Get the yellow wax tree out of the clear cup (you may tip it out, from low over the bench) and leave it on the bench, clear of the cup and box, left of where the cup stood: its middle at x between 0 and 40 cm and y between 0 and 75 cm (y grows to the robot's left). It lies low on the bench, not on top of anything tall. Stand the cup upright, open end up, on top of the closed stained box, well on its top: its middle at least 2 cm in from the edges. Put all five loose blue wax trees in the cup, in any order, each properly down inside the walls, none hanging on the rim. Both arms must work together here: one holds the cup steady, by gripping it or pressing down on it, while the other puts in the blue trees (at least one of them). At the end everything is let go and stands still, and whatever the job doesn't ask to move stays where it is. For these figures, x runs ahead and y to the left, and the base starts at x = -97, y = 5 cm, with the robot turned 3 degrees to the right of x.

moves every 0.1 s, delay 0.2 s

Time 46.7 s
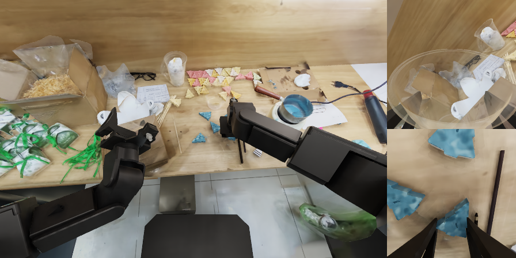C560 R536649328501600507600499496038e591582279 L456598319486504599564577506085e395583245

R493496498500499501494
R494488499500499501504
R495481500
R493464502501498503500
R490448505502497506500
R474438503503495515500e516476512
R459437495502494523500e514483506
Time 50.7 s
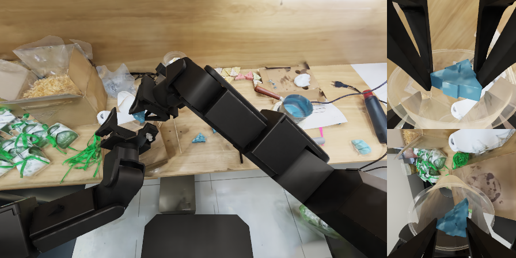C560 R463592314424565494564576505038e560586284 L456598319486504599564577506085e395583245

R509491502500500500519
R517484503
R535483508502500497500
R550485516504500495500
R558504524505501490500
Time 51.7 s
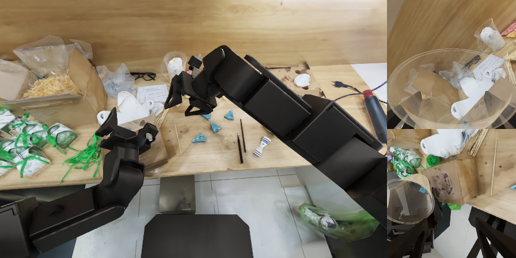C560 R493598322440580495579560513064e583575289 L456598319486504599564577506085e395583245

R553546527504501475500e518468515
R552547528505500473500
R546549525505500473500
R544550522504500473500
R534546518503501480500
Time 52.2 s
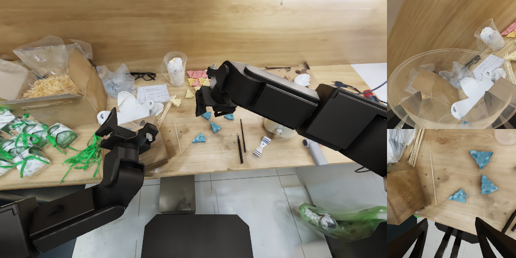C560 R515620332477597504595522521064e590566293 L456598319486504599564577506085e395583245

R522542514502501486500
R513538508501501492500
R509537503499502496500
R509532501499503497500
R509525502499503498500
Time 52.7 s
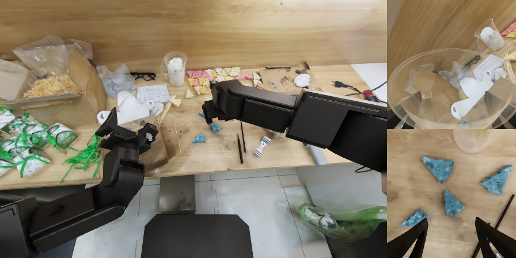C560 R523639337497600508597501523064e585566295 L456598319486504599564577506085e395583245

R507517503
R507513502
R506507502
R504503502
R504501503
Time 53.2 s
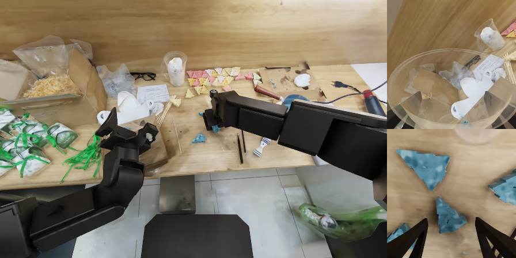C560 R524647337498600508598500522064e582570294 L456598319486504599564577506085e395583245

R504501503
R505501503
R505501502
R503500501
R502500501
hold
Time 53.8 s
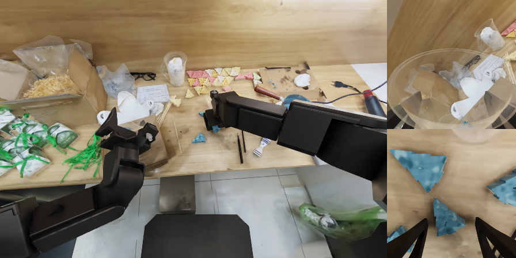C560 R525647337499600508598499522064e582570294 L456598319486504599564577506085e395583245

hold
hold
hold
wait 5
R500498500500500500466
R500498500500500500466
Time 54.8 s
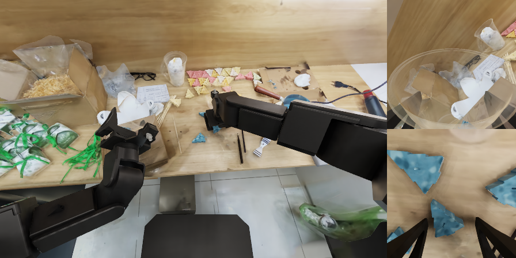C560 R525648338499600508598499521064e582570294 L456598319486504599564577506085e395583245

R500498500500500500479
R500498500500500500494
R500498500500500500494
R500498500500500500494
R500498500500500500504
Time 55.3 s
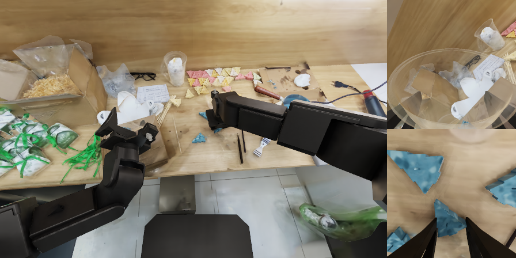C560 R525648338499600508598499521038e583570294 L456598319486504599564577506085e395583245

R500497500
R501488501
R502480502
R499463502501499503500
R501448505501500506500
R490436496498501518500
R478432486496502527500
R470433480496502529500
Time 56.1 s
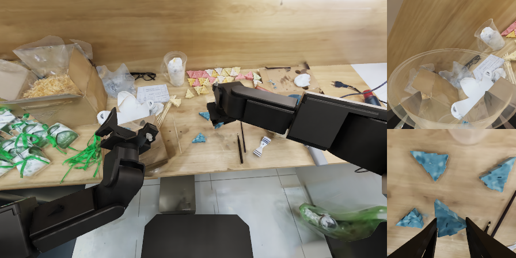C560 R524635336492600503598507519038e587567294 L456598319486504599564577506085e395583245

R464440474496502528500
R456447473496501525500
R450450475497500522500
R440454477498500519500
R434457475498499518500
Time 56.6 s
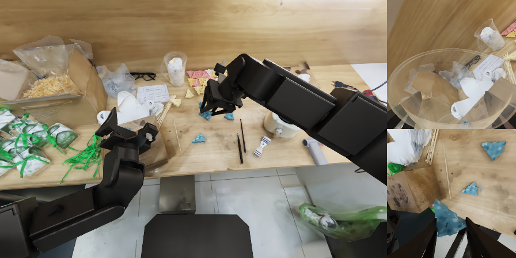C560 R508606327449586497585551510038e594570288 L456598319486504599564577506085e395583245

R434460475498499517500
R438462477498500515500
R444478480498499512500
R449494484499498509500
R466510490498500503500
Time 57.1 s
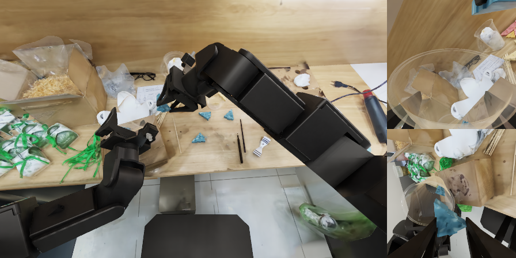C560 R478588318428569495568573506038e575579289 L456598319486504599564577506085e395583245

R478519497
R488515501
R492513499
R495507498
R498505499
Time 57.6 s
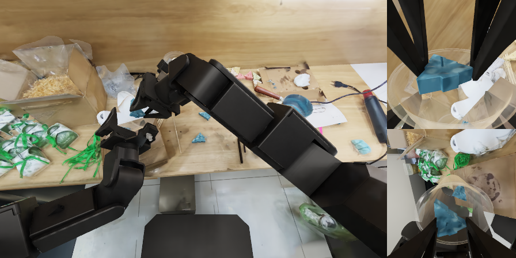C560 R464590315423564494564577505038e563583287 L456598319486504599564577506085e395583245

R499503499
R499503499
R499503499
R499503499
R499502498
hold
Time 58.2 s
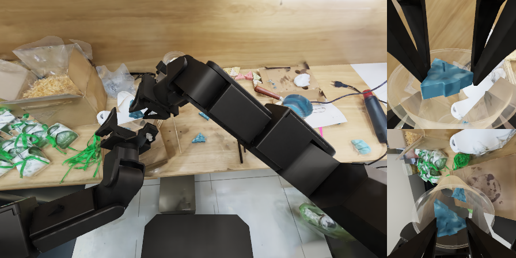C560 R464591315424564494564577505038e562584287 L456598319486504599564577506085e395583245

hold
hold
hold
R500499501500500500529
R500499501500500500529
R509492502500500500519
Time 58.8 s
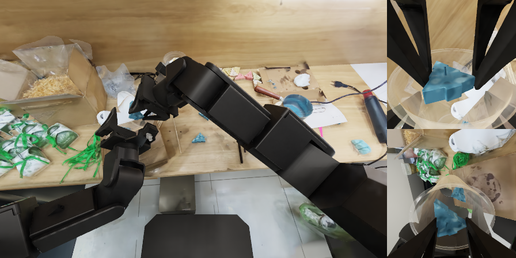C560 R463592314424565494564576505046e563583287 L456598319486504599564577506085e395583245

R518484503
R534482511503497498500
R548484521506496496500
R555503535509494490500
R551521534509490488500
